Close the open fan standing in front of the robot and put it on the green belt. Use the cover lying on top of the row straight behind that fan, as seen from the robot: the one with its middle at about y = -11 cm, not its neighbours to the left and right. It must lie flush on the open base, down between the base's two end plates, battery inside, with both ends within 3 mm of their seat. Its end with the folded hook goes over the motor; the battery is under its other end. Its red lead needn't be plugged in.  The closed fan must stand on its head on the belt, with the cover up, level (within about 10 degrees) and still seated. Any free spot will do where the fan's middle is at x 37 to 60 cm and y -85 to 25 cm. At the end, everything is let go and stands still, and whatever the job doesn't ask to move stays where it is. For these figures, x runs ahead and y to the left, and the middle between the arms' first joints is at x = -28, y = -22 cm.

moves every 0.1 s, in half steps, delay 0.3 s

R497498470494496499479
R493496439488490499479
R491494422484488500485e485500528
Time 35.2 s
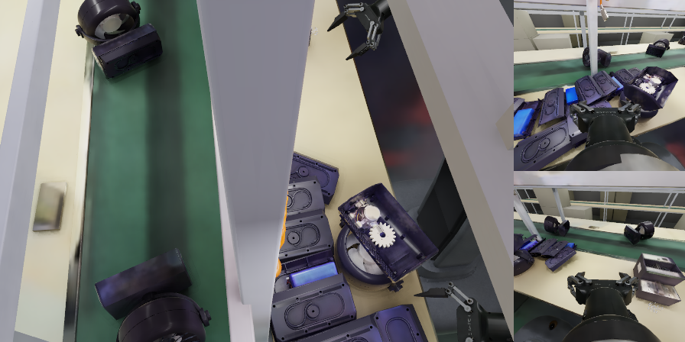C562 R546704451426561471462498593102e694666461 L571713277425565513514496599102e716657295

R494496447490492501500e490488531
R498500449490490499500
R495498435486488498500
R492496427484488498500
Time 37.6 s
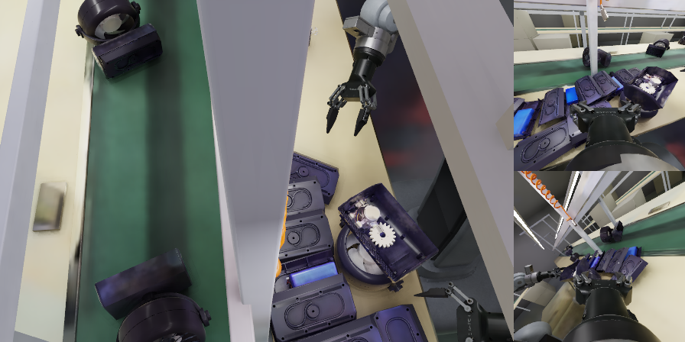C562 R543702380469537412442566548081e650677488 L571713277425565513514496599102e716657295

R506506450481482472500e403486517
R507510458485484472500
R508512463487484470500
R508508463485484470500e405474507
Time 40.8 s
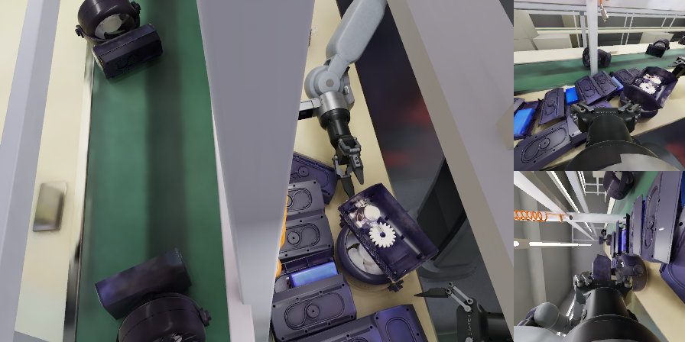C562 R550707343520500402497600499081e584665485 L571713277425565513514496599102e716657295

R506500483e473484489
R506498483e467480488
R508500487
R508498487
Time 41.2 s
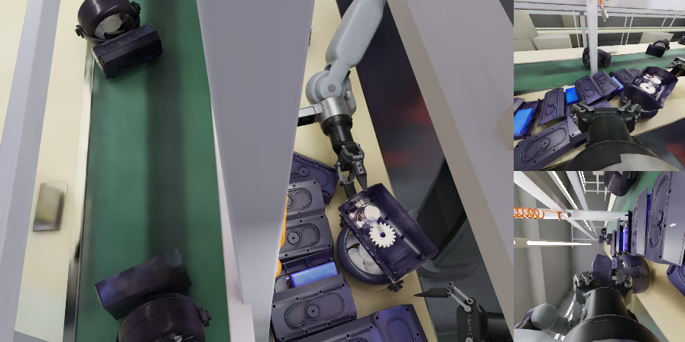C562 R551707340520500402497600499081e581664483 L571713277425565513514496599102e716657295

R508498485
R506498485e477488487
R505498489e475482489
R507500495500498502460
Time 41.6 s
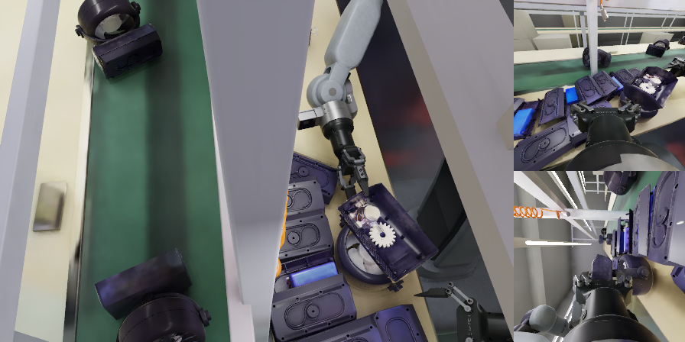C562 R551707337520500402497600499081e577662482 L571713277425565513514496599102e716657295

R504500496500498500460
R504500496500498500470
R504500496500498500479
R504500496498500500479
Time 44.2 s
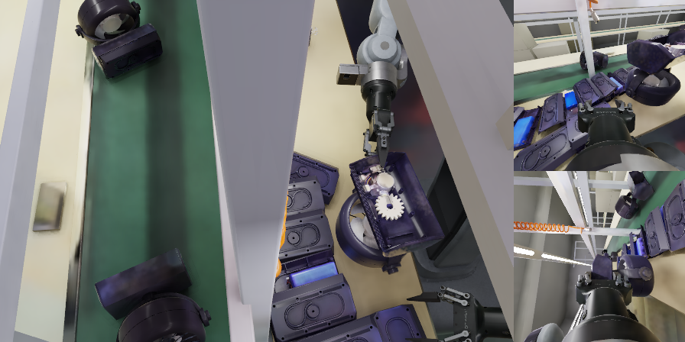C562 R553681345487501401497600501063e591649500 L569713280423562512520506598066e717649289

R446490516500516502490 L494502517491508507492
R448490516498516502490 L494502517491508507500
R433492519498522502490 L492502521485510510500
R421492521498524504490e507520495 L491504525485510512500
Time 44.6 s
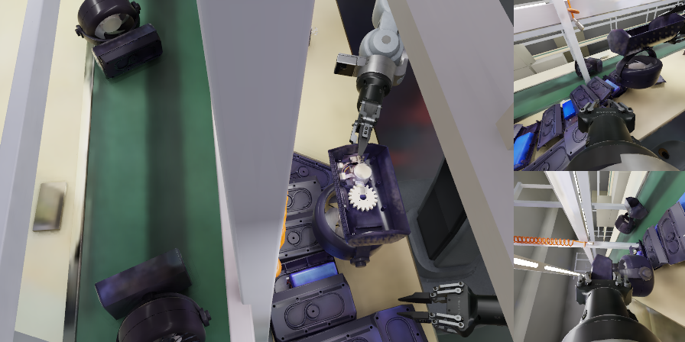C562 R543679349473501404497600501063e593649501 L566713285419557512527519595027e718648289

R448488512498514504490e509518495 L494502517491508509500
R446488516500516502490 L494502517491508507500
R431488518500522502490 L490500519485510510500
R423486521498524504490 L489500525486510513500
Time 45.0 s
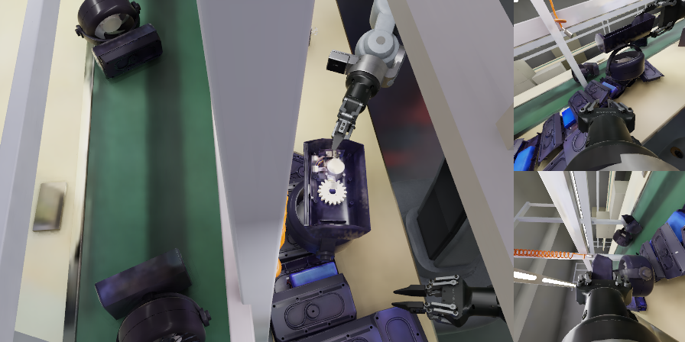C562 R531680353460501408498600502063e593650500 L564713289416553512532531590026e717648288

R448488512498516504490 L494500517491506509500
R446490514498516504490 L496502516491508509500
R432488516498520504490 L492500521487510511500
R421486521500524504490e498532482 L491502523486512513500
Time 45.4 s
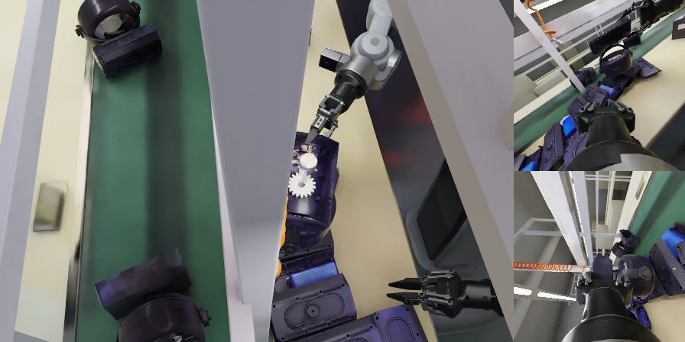C562 R519680357448501415498600502063e593653499 L562713293413548512536542583026e717649287

R446486514500518504490e502526486 L494498517491508509500
R446484516498518504490 L496504514491506507500
R433488519498520502490 L492500521487510511500
R421486523498524504490 L491500525486512513500
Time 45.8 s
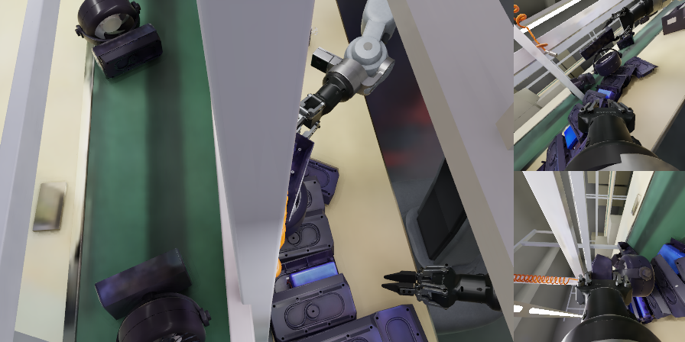C562 R508681360437501423498600503063e592657496 L560712297411544515538553576026e716650286

R442482516497516506490 L494500517491508509500
R444482516498516504490e496526479 L496502516491508509500
R431482520500522504490e495534471 L494498521488510513500
R421482525498524504490 L493502523486512513500
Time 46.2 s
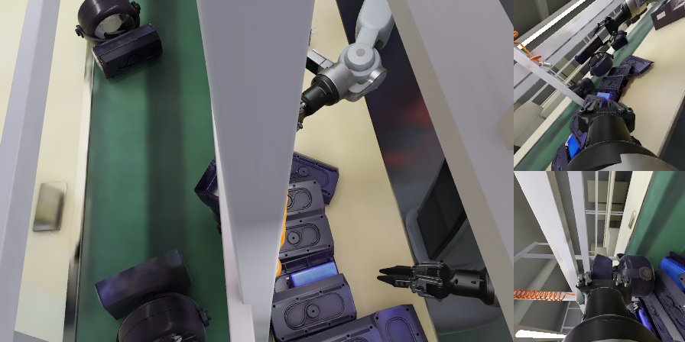C562 R496683364426501432499600503063e590662492 L558712301409539516539563567026e714652285

R444482518498516504490 L496500518491508507500
R444488518500518504490 L496500516491508507500
R429490518500522504490 L494498521487510511500
R421490519498524504490e492548447 L493500525486512513500
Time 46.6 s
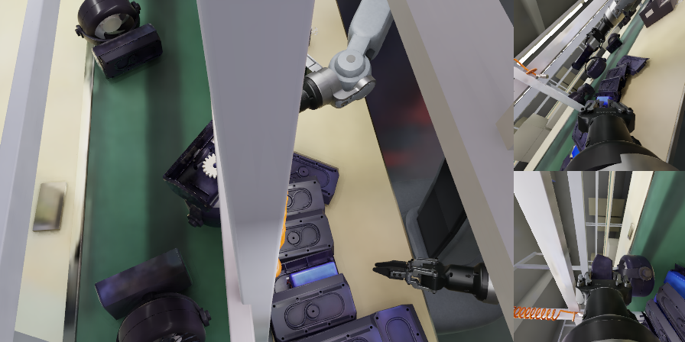C562 R485683368418502443499600503063e588668486 L557712305408535519539572557026e713654284

R442486516497518506490e505544456 L498500520493510509500
R446502516498520504490 L498502518493508509500
R438516515500524502490 L493500523487510511500
R430518514500526502490e496550425 L493500527487512511500
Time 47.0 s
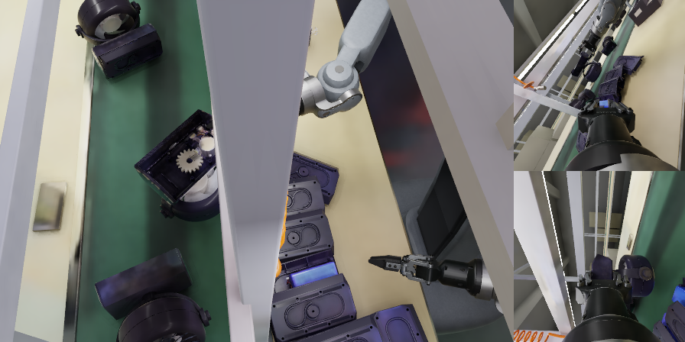C562 R473685371411501454499600504063e585674478 L555712310407530522538580546026e711657282

R447502510500518504490e509544439 L496498518493510509500
R452518511496518502490 L498502520493510509500
R449534510498522504490 L495506526487512511500
R445540506500524504490e507542404 L493506529486514513500
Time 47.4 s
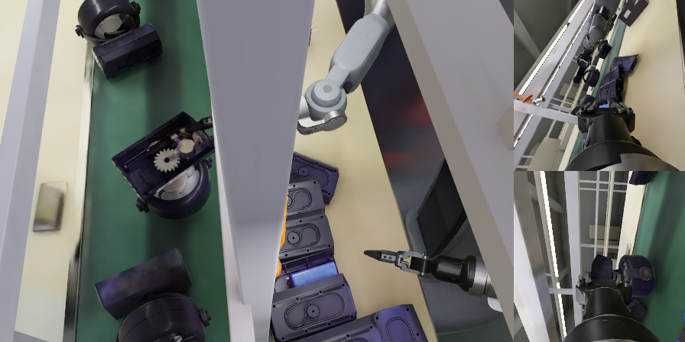C562 R463690372405501468500600505063e585682466 L553712315407527526535587535026e708659281

R461522506500516502490e514536427 L496502520493508507500
R467526506498516500490 L491520525489510509500
R465526508500518502490 L484532536485514512500
R470520501500514502490 L487532529489512509500
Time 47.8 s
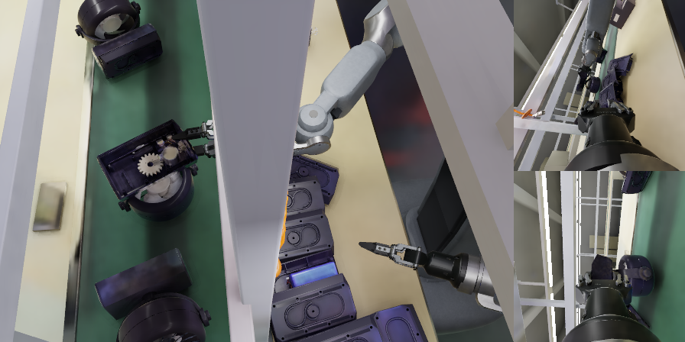C562 R455698372402500480499600504063e586689451 L551712320408523531530593523026e705663279

R479504504500508504490e513514455 L492530517496506504500
R487494509e518514470 L495528509
R493500511 L497526508
R493496509 L497522506
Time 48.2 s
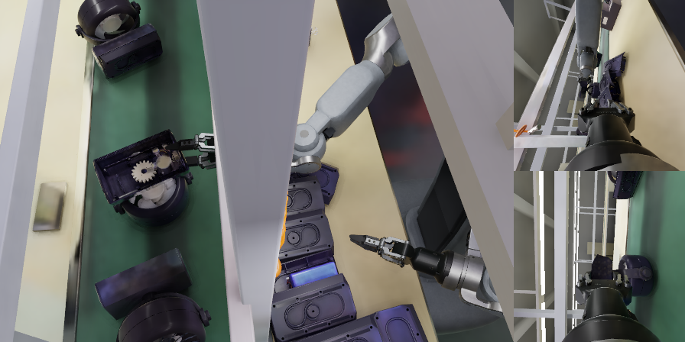C562 R451705371401501489500600504063e586693441 L547717326409520535525596510026e700669279

R493496507 L500516504
R495498507 L502512504502502502500
R495498507e512508487 L502510504
R495500507e514508485 L502510504
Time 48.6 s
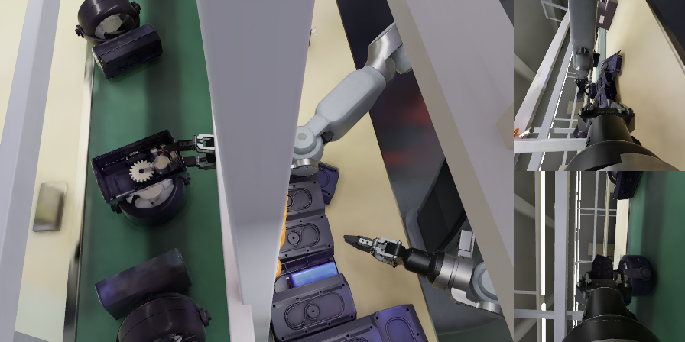C562 R450706372401500490500600504063e589694437 L545723327409520535525596510026e697672280

R495502509 L502508504
R495500509 L504508504
R495500507 L504506504
R495500507 L506502503
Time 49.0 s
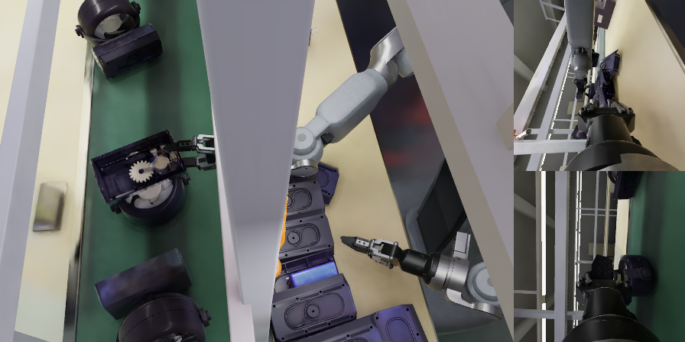C562 R450706372401499490499600504063e590695435 L544725328409520536524597509026e696674280

R495502507 L506498503
R497500508 L508496501
R497500508 L508498501
R497500508 L506498503
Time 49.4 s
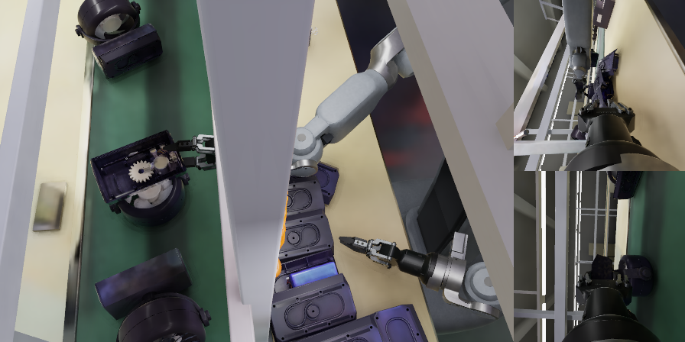C562 R450706372400499490499600504063e590695435 L544726328409520536524597509026e695675281

R497500506 L504500500
R497500506
R500500504
hold
hold
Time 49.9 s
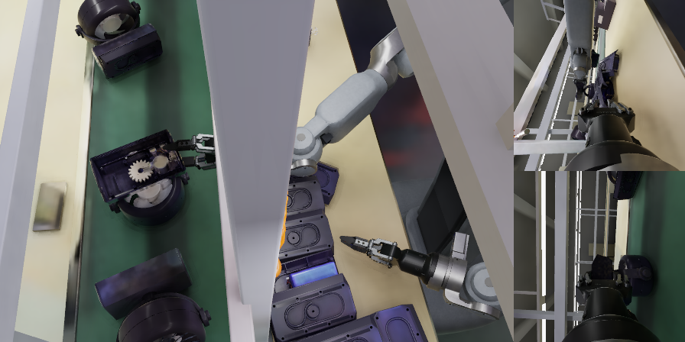C562 R450706372400499490499600504063e590695435 L544726328409519536524596510026e695675281

hold
hold
R500500500500500500519 L487502507498504502500
R500500500500500500519 L473506511496506504500
R502500498500500500516 L460504516496504504500
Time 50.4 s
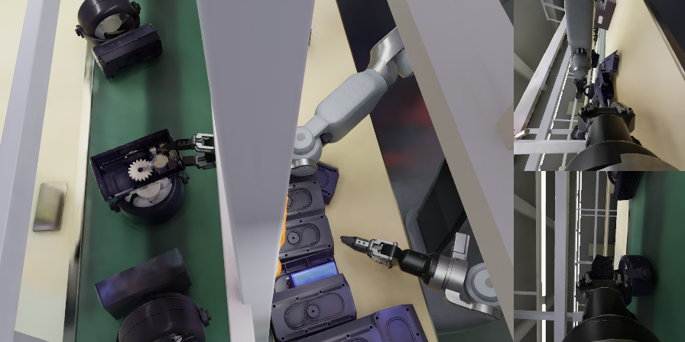C562 R449706372400499491499600504063e590695435 L545726328409519536524596510026e695675280

R504500496500500500505 L460504520
R527502497 L459500522
R541500497 L462500518
R537502494e538518500 L473500511
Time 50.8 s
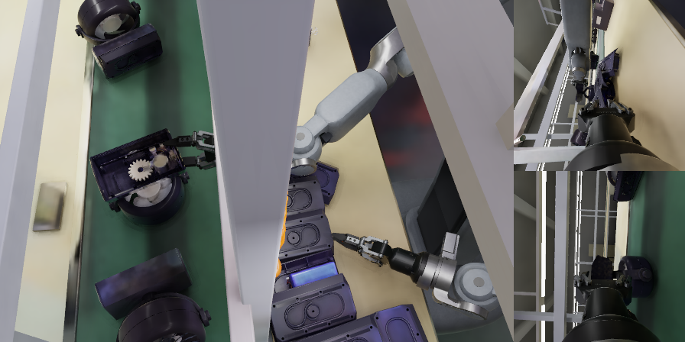C562 R449706373400499491499600504080e591696435 L539727331410518539523597508026e690679280

R531498493e537516494 L487502505500500500474
R528502497 L496502502500500498474
R525498497 L498500500500500498485
R518498498 L502512498498500498491
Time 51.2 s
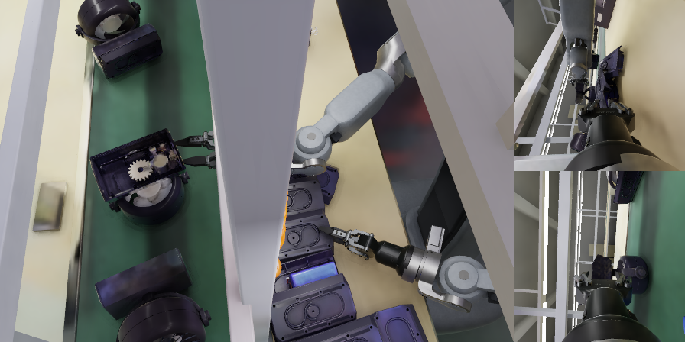C562 R456707374400499491499600505080e595698437 L533726334410518539523597508021e685683282

R517500496e523508493 L502512498496500498491
R517500494e525510489 L502512498496500498491
R514500498 L502512498
R512498497 L502512498
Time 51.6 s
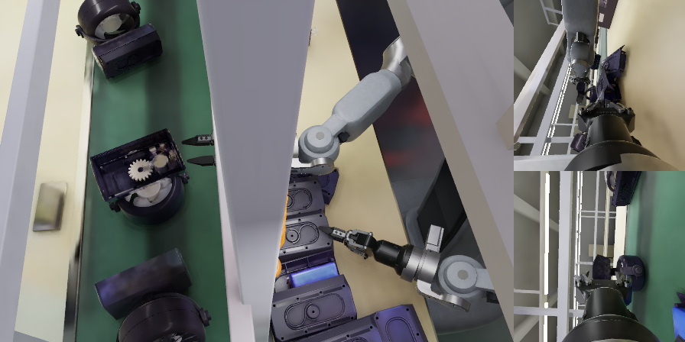C562 R460706374400499491499600504080e599699437 L532725334410517539522597509010e685683282

R512498497 L502512498
R508500497 L502512498
R504498496e513504491 L502512498
R503498494e511504489 L502512498
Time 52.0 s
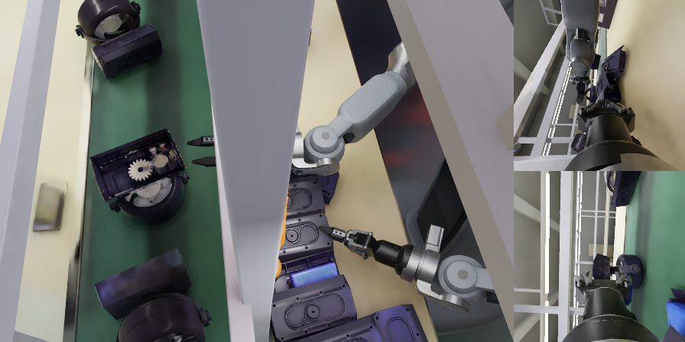C562 R462707374400499491499600504080e603700436 L532725334410517539522597508010e685683282

R502500496 L502512498
R502498496 L502512498
R502498496 L502512498
R500500496 L502512498
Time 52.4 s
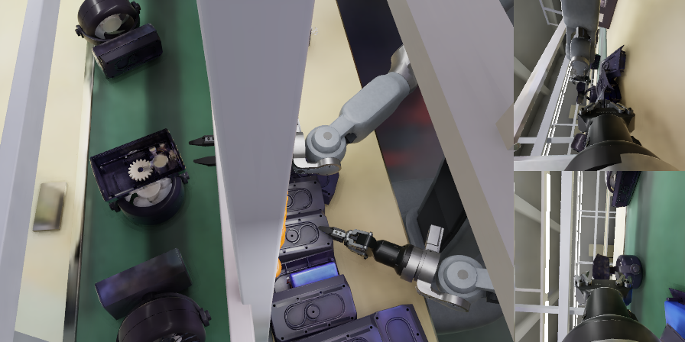C562 R463707374400499491499600504080e605701435 L532725334410517539522597508010e685683282

L502512498
L502512498
L502512498
L502512498
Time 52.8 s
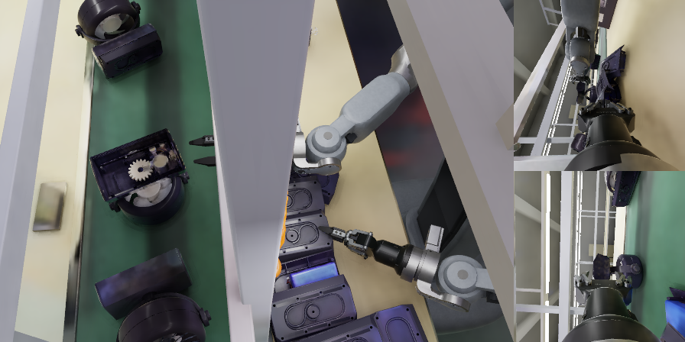C562 R463707374400499491499600504080e605701435 L532725334410517539522597508010e685683282

R497502512510488501500 L502480500495498509491
R495502524520476504500 L502450504494498521491
R494498532516486504500 L500458504498500516492
R495496524516486504500 L493452507498500514495
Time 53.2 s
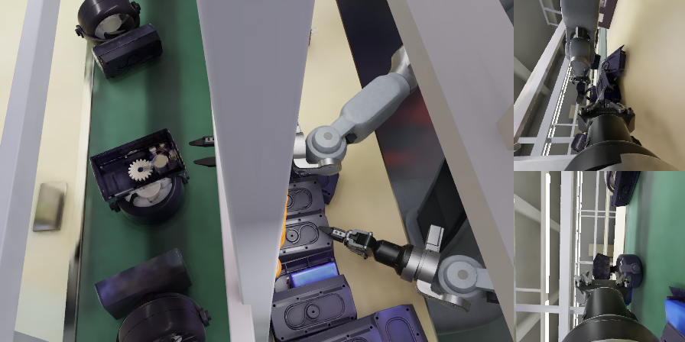C562 R463707373401500489499600505080e605701437 L532725334409516539520598507009e685683282

R496494516521474506500 L489432509496498520500
R493498527516486504500 L489438507498498516500
R496496522512488503500e498488534 L477442509501496508500
R499494510516482504500 L464436512502492504496
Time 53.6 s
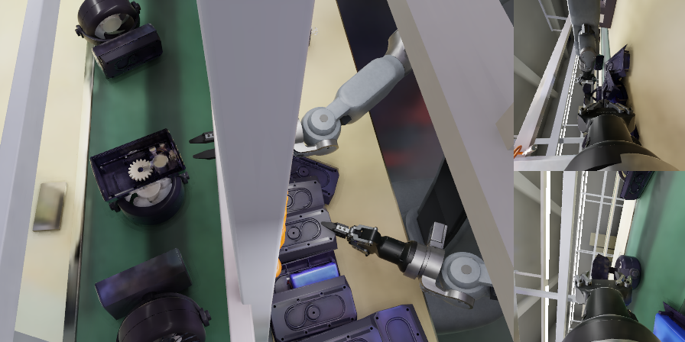C562 R462707377403500474495598517080e604698449 L533717335408508538510599503005e686683283

R492498531517484506500 L460420516503490506496
R493496525515484506500 L460420518504490504496
R494498521516484504500 L458422517504490500496
R494500521518482504500 L454416517506490503496
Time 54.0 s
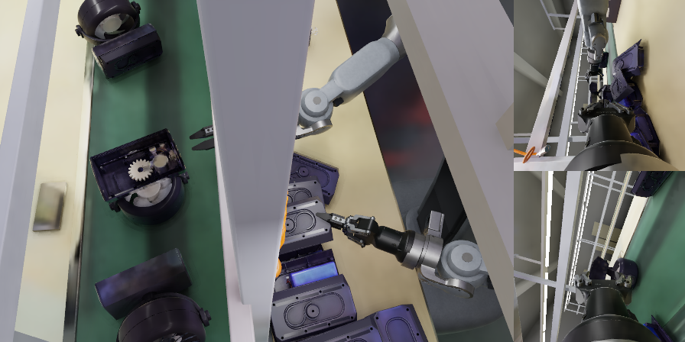C562 R461707381407501463490596527080e602694459 L529708337406506534507600503005e685685285

R496498516512488503500 L470436513506494505496
R496500518512490503500 L470440513504494502496
R499502512514484504500 L460436514502492500496
R493500523516484504500 L452414519504490504496
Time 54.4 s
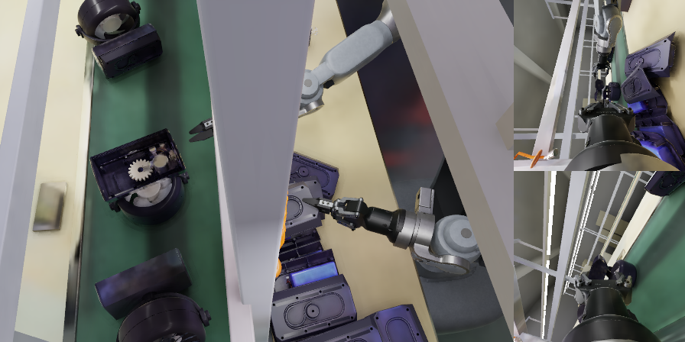C562 R459706385412503452484592535080e600689468 L521697340404507528508600505005e681689290

R494500517512490501500 L469438511504494504496
R494500515512490503500 L466448514504496502496e452518499
R498502514514484504500 L452452519504492500496e427526502
R493502525518482504500 L441436525504492502496
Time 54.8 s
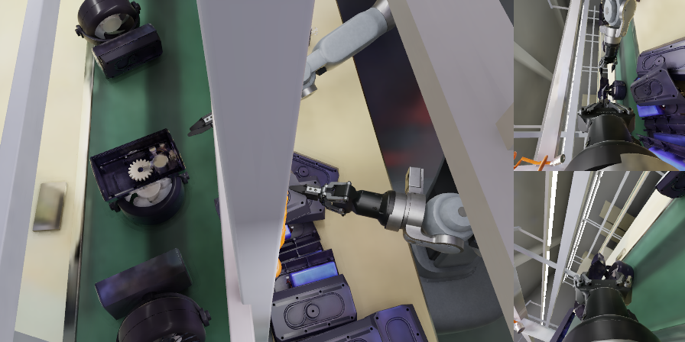C562 R458706388417506444478588542080e597685473 L514688342403508522510599507005e674695295

R494500519512490503500 L464458516
R494500517510490501500e491488509 L460468516e442512495
R499504512514484502500 L443478522502496502496e420512495
R489496529515484506500 L431472526
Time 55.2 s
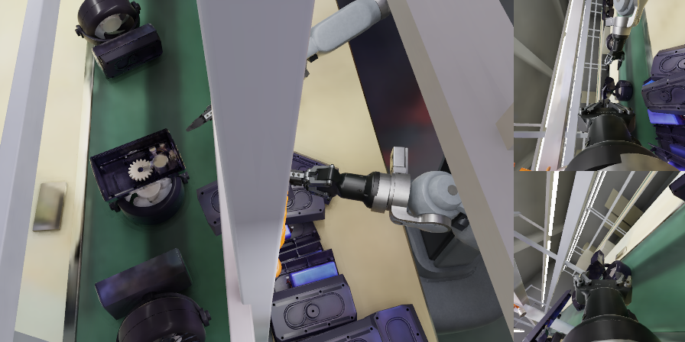C562 R457706390423510436472584547080e594680477 L505681345402510518512599509005e661699297

R492496521510490503500 L458482519
R494502517512490501500 L456490515
R498504516516484504500 L441496521e426500494
R491500527516484504500 L430494528e412496492
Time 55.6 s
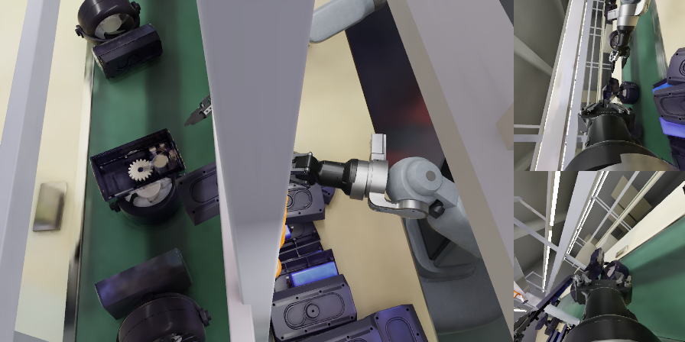C562 R457706393430515430465579551080e592677480 L495678350402510517511599510005e647701298

R492502519510492501500 L456492515
R494500517512490503500 L458494517
R498504516516484504500 L443494524
R491500529516484504500 L430492530e422490509
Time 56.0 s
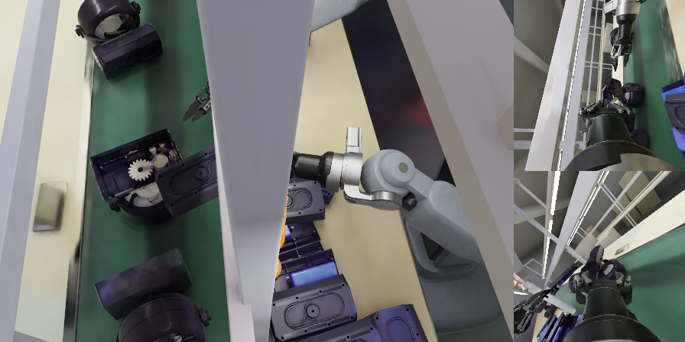C562 R456706396437520425459573554080e588672482 L484679354402510517512599510005e635702298

R494500519510490501500 L456494517e443488491
R494502519512490501500 L456494515
R498502518514484504500 L441496521
R491498527514486504500 L434492529
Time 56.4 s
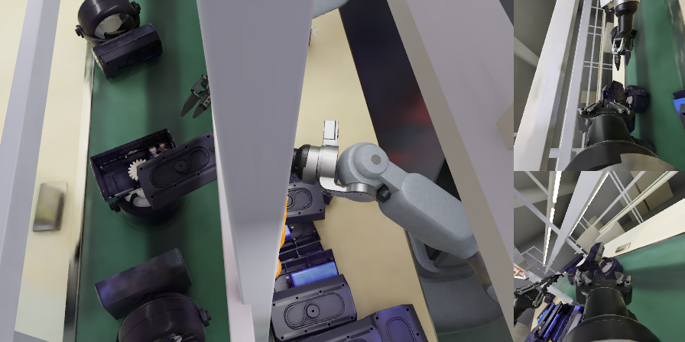C562 R455706398445526421451567556080e583668483 L473680359402510517512599510005e624701301

R491502523512490501500 L456494519e448482500
R495500511506496501500 L464494514e453482491
R498500504 L464490512
L466490512
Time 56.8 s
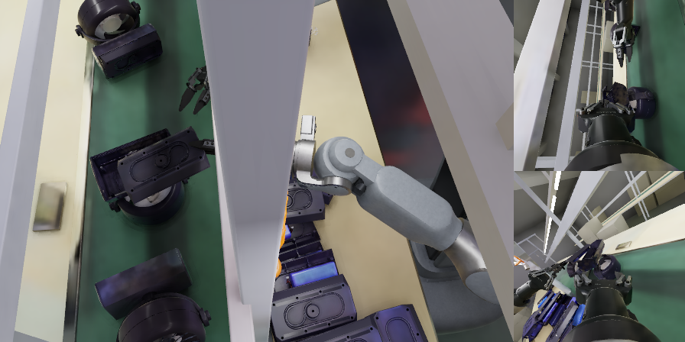C562 R455707401453533418444561556080e579664483 L463682363402510516512599510005e615699304

L472488513
Re495486507 L477488511e468484494
Re495484507 L481486510e469484488
L483484504
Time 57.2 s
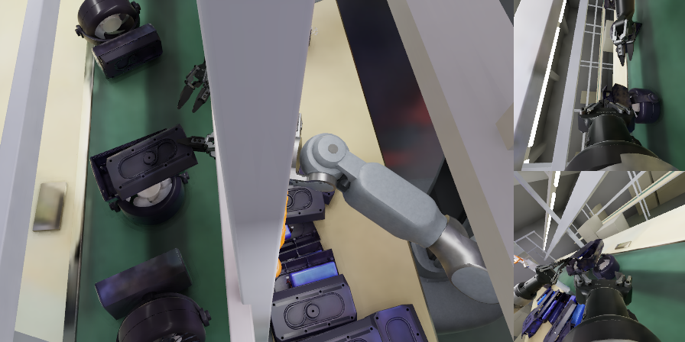C562 R454707402453534418444560557080e578662483 L457683365402510516512599510005e608696304

L486486502
L487484507
L489482509
L489482509e479488494
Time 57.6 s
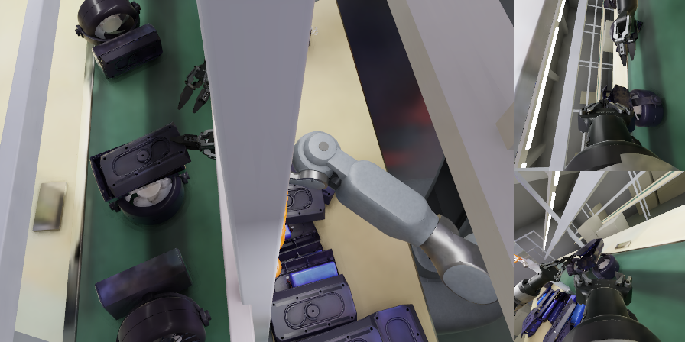C562 R454707402454534418444560557080e577661483 L453684366402510516512599510005e603694303

L491482507e479486490
L494480501
L496482500
L496484500
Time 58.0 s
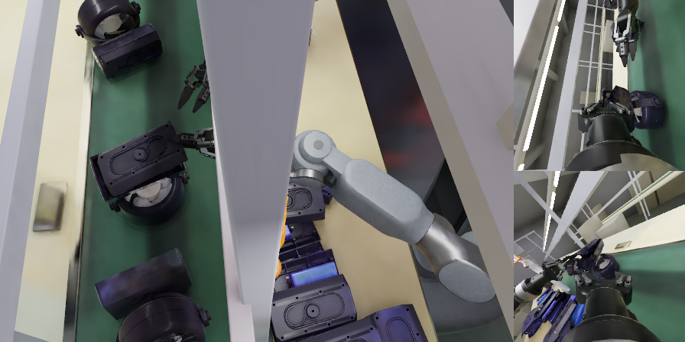C562 R454707402453534418444560557080e577661483 L452684368402510517512599510005e601693304

L496482500
L498488500
L500492500
L500492500
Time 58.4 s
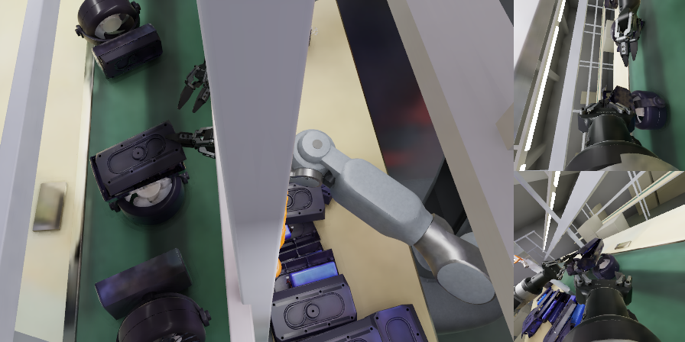C562 R454707402453534418444560557080e577660483 L451683368402509516511599510005e600692303

L500494500
hold
hold
hold
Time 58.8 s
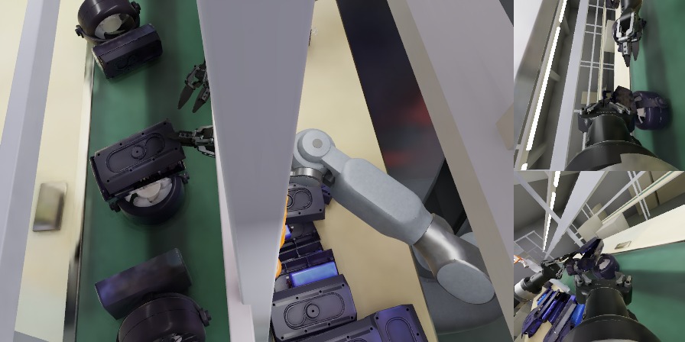C562 R454707402453534418444560557080e577660483 L451682368402509516510599510005e600692303

L492506499498498500496
L486514498
L490514501
L498518504
L500516504
L501518506e495496493
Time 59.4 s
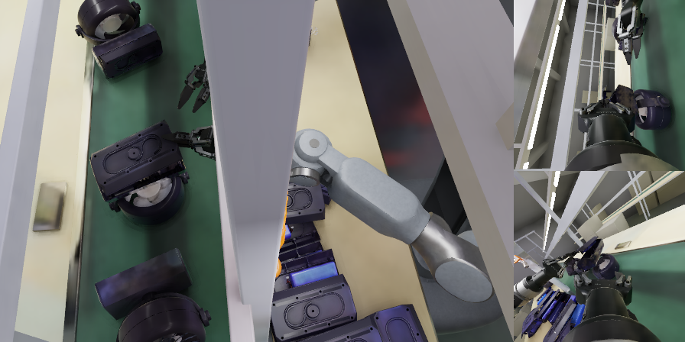C562 R454707402453534418444560557080e577660483 L449683367401508515510599509005e599692303

L502518504e493494493
L500516502
L500516500
L502516502
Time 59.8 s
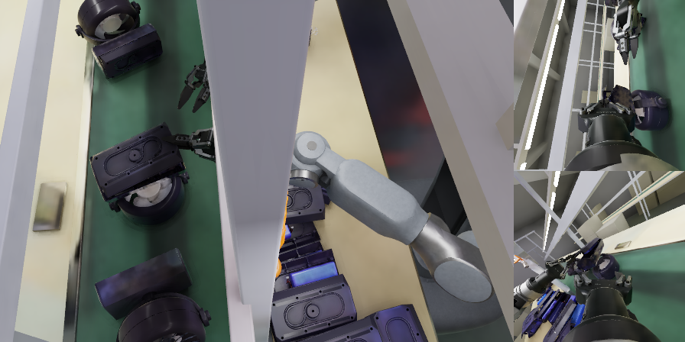C562 R454707402453534418444560557080e577660483 L449685367402508515510599510005e599692303

L502512504
L501510506
L501506506500504498496e494492485
L501506506500506498496e492490481
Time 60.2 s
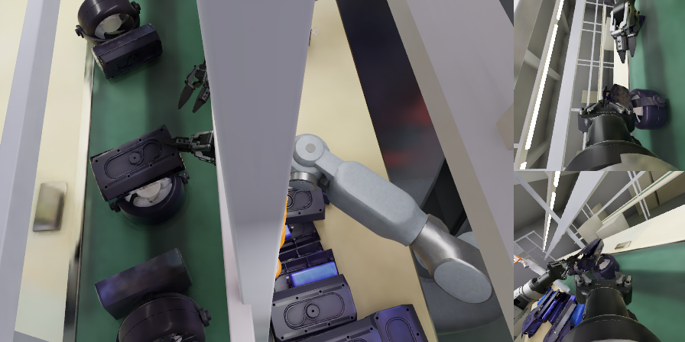C562 R454707402453534418444560557080e577660483 L449687367401508515510599509005e599691303

L500506502
L502504504
L502504504
L502504502
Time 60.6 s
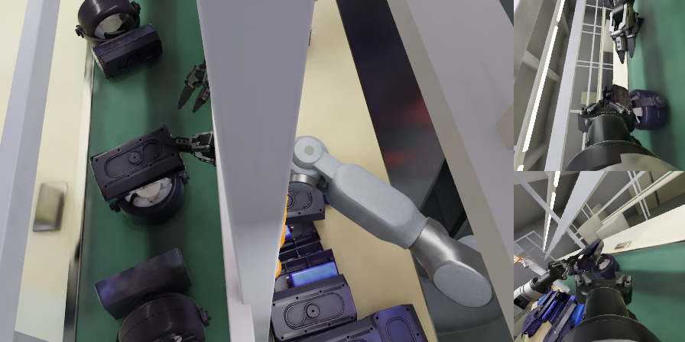C562 R454707402453534418444560557080e577660483 L449687367402509517510599509005e598691301

L502504502
L502504500
hold
hold
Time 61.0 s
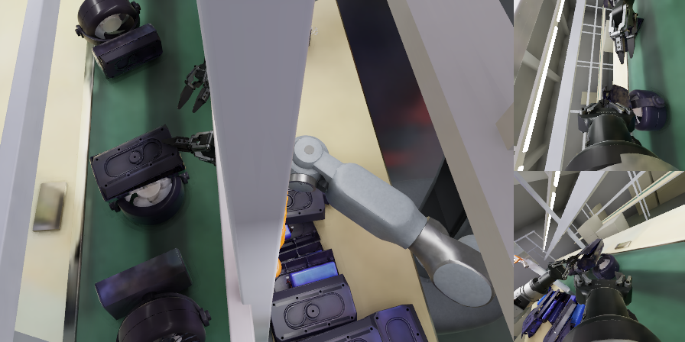C562 R454707402453534418444560557080e577660483 L449687367402509517510599509005e598691301

hold
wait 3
L496504502505498491514
L492506501510496483506
L492494497515496478510
